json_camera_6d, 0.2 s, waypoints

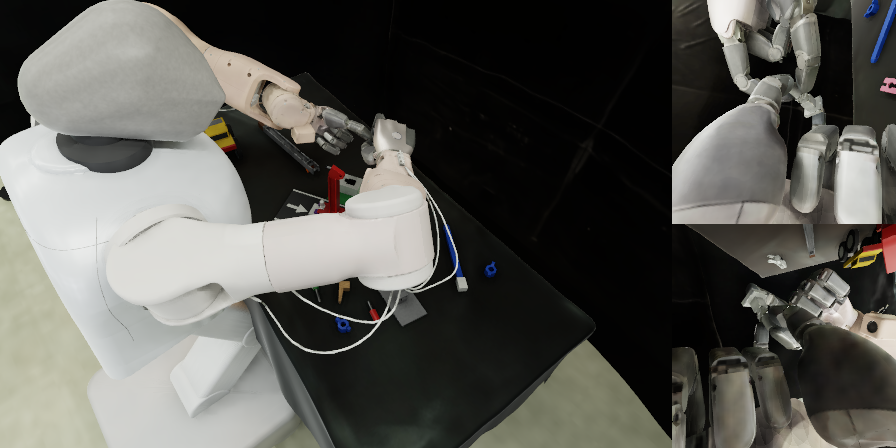R 81 -203 1062, -22 -14 96, -54 84 0, 10, tips -40 -87 195, -39 -103 193, -22 -78 97, -3 -80 91, 16 -85 80. L 77 -199 1073, 82 50 -26, 21 15 97, 40, tips -46 73 197, -46 124 198, -25 78 97, -3 80 93, 15 86 83. Camera 950, -1 -61 -79
{"right": {"position": [0.081, -0.203, 1.062], "rotation": [0.813, 0.520, 0.262, -0.540, 0.842, 0.004], "gripper": 0.010, "thumb": [-0.040, -0.087, 0.195], "index": [-0.039, -0.103, 0.193], "middle": [-0.022, -0.078, 0.097], "ring": [-0.003, -0.080, 0.091], "little": [0.016, -0.085, 0.080]}, "left": {"position": [0.077, -0.199, 1.073], "rotation": [-0.526, 0.851, -0.018, 0.210, 0.150, 0.966], "gripper": 0.040, "thumb": [-0.046, 0.073, 0.197], "index": [-0.046, 0.124, 0.198], "middle": [-0.025, 0.078, 0.097], "ring": [-0.003, 0.080, 0.093], "little": [0.015, 0.086, 0.083]}}

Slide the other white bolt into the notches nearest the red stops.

{"right": {"position": [0.080, -0.203, 1.062], "rotation": [0.812, 0.522, 0.262, -0.542, 0.841, 0.003], "gripper": 0.000, "thumb": [-0.041, -0.087, 0.195], "index": [-0.039, -0.104, 0.193], "middle": [-0.022, -0.078, 0.097], "ring": [-0.003, -0.080, 0.091], "little": [0.016, -0.085, 0.080]}, "left": {"position": [0.077, -0.199, 1.073], "rotation": [-0.526, 0.851, -0.018, 0.209, 0.150, 0.966], "gripper": 0.024, "thumb": [-0.047, 0.072, 0.197], "index": [-0.046, 0.125, 0.198], "middle": [-0.025, 0.078, 0.097], "ring": [-0.003, 0.080, 0.093], "little": [0.015, 0.086, 0.083]}}
